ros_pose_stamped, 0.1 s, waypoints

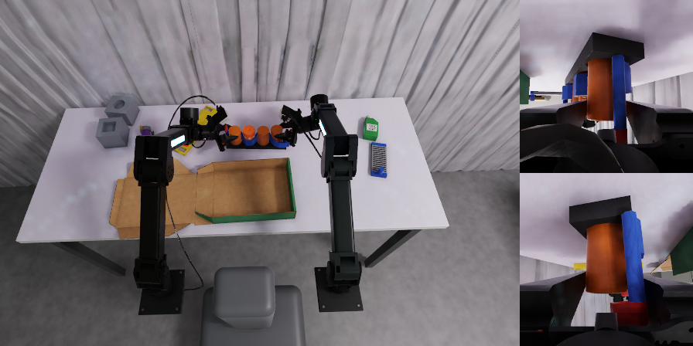R 563 -109 71, 17 82 -54, -97 24 6, 46. L 563 66 70, 33 -83 -45, 93 36 2, 46. Camera -159 -43 1004, 50 1 -87, -1 -100 -2
right_pose: {position: {x: 0.5627, y: -0.1090, z: 0.0712}, orientation: {x: -0.532, y: 0.699, z: 0.314, w: 0.359}}
right_gripper: {position: 0.0458}
left_pose: {position: {x: 0.5629, y: 0.0659, z: 0.0701}, orientation: {x: 0.484, y: 0.699, z: -0.290, w: 0.440}}
left_gripper: {position: 0.0459}

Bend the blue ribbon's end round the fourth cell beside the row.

right_pose: {position: {x: 0.5547, y: -0.1095, z: 0.0639}, orientation: {x: -0.537, y: 0.693, z: 0.311, w: 0.367}}
right_gripper: {position: 0.0000}
left_pose: {position: {x: 0.5616, y: 0.0726, z: 0.0577}, orientation: {x: 0.480, y: 0.714, z: -0.281, w: 0.425}}
left_gripper: {position: 0.0000}
